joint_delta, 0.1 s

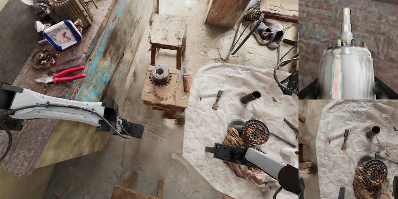R joints -12 77 99 -84 -5 -11, 276 -352 311, 49 -1 -87, 0 -100 2, 98. L joints 101 77 114 -83 -2 0, -60 592 395, -17 67 -72, 98 21 -3, 54. Camera -16 73 786, 27 17 -95, 23 -97 -11

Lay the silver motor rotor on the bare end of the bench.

L503529468539545500459
